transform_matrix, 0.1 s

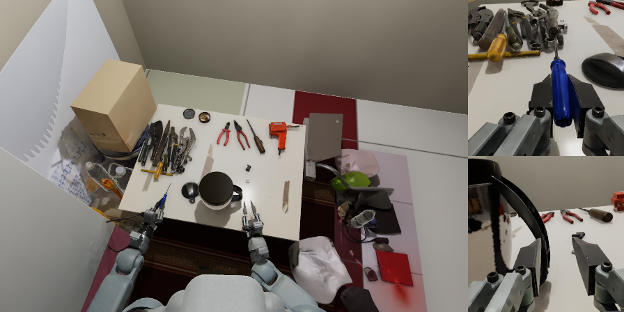R 460 -76 82, 98 22 1, 22 -97 -10, 30. L 468 311 62, 94 -25 -25, -25 -97 0, 14. Camera 65 -12 1269, 47 0 -88, 3 -100 1
right matrix: 0.011 0.217 0.976 0.460 -0.104 -0.971 0.216 -0.076 0.995 -0.104 0.012 0.082; gripper: 0.030
left matrix: 0.239 -0.255 0.937 0.468 -0.066 -0.967 -0.246 0.311 0.969 -0.004 -0.248 0.062; gripper: 0.014

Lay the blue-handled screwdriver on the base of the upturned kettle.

right matrix: 0.011 0.217 0.976 0.460 -0.102 -0.971 0.217 -0.076 0.995 -0.102 0.012 0.082
left matrix: 0.213 -0.255 0.943 0.467 -0.061 -0.967 -0.247 0.283 0.975 -0.005 -0.221 0.121; gripper: 0.000
